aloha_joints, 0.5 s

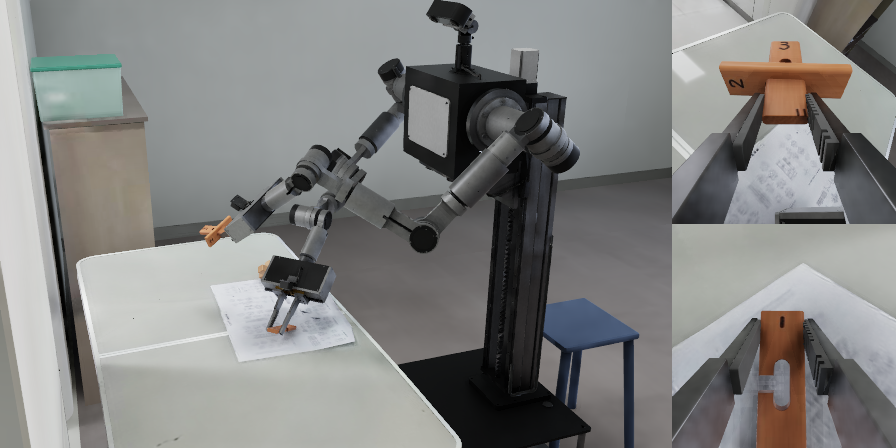R joints 147 -112 -142 -30 31 32 2, 539 156 37, 58 54 -60, 68 -73 0, 28. L joints -132 -99 117 -78 -40 70 6, 610 22 240, 37 -74 -57, -73 -60 31, 27. Camera 950 1674 864, -32 -88 -34, -94 35 0
[-2.302, -1.735, 2.043, -1.361, -0.690, 1.221, 0.112, 0.30, 2.561, -1.961, -2.476, -0.527, 0.535, 0.550, 0.033, 0.30]

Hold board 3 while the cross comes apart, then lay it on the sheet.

[-2.302, -1.735, 2.043, -1.361, -0.690, 1.221, 0.112, 0.00, 2.576, -1.981, -2.482, -0.464, 0.575, 0.523, 0.001, 0.25]
